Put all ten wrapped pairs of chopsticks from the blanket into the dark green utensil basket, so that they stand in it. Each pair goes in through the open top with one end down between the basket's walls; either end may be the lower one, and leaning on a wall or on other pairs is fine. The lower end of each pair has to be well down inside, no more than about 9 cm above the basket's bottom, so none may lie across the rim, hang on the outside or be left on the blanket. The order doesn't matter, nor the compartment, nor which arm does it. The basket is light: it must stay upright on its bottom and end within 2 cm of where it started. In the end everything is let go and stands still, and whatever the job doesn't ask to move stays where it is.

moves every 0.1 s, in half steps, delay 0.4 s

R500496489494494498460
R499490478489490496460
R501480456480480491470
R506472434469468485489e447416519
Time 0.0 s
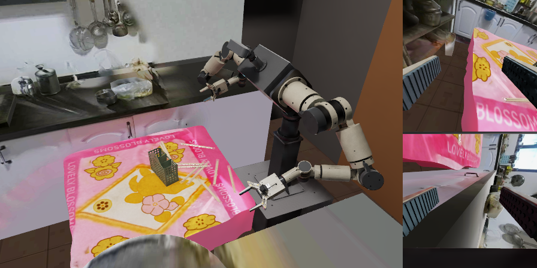C535 R498738699411534468470406484077e512711750 L541751472413536468457471585076e672721484

R523468428466462477500e440404513
R537464424467460474500
R562472420471456469500
R579480420475452468500
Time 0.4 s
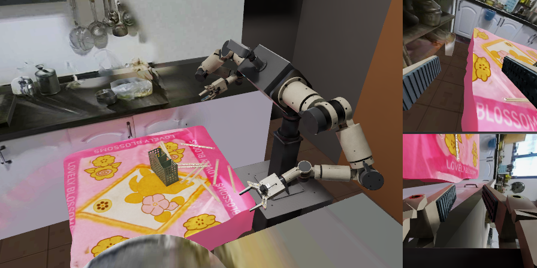C535 R499735690419534453466406492037e505704750 L541751472413536468457471585076e672721484

R590500424485446471500
R594516427492444476500
R568546435504444489500
R545572439515442499500
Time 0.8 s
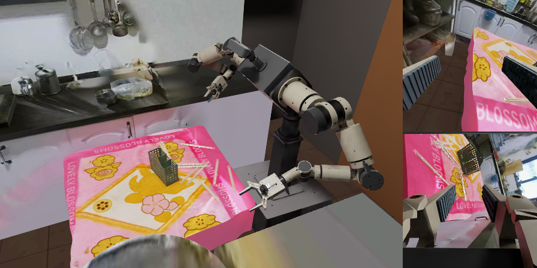C535 R511729673448534422445416499037e492686745 L541751472413536468457471585076e672721484

R493578440520454509500
R446580443523466519500
R421562440521480518500
R404546436519492517500
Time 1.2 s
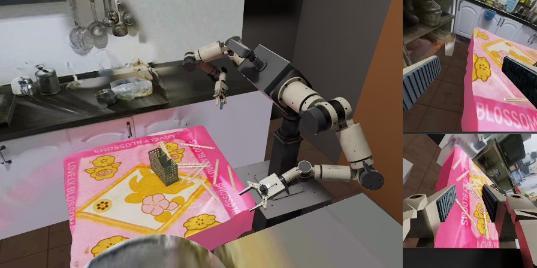C535 R528737657492539408438426474037e481675722 L541751472413536468457471585076e672721484

R394530433516500516500
R390516432512506515500
R394504433511512512500
R393494431509518510500
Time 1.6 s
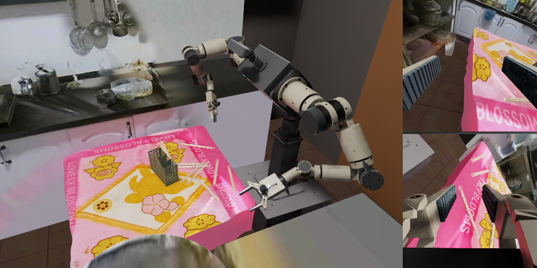C535 R516753645506555417454427449037e481657695 L541751472413536468457471585076e672721484

R392482428506522506500
R396476429504526501500
R396470434501532496500
R395464436500536494500e516470497
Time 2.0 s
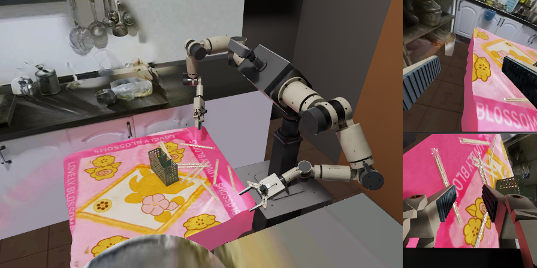C535 R495757632496563422458428444037e486646683 L541751472413536468457471585076e672721484

R397460438496544488500e510474508
R397456443492550480500
R405464458493558472500
R411468469490564467500
